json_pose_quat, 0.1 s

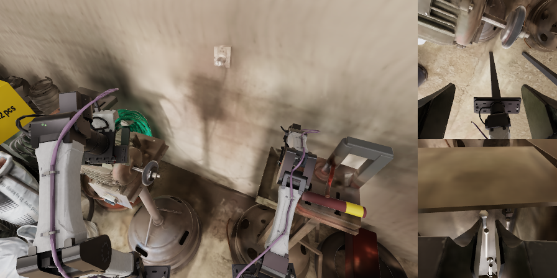R 461 -416 931, 8 -15 -99, -41 -91 11, 16. L 269 256 1309, 47 -1 -88, 0 -100 1, 87. Camera -92 -43 1823, 65 1 -76, -1 -100 -2
{"right": {"position": [0.461, -0.416, 0.931], "rotation": [0.066, 0.975, -0.206, 0.053], "gripper": 0.016}, "left": {"position": [0.269, 0.256, 1.309], "rotation": [0.004, 0.970, 0.001, 0.242], "gripper": 0.087}}

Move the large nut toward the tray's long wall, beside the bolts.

{"right": {"position": [0.465, -0.414, 0.957], "rotation": [0.067, 0.982, -0.165, 0.069], "gripper": 0.042}}
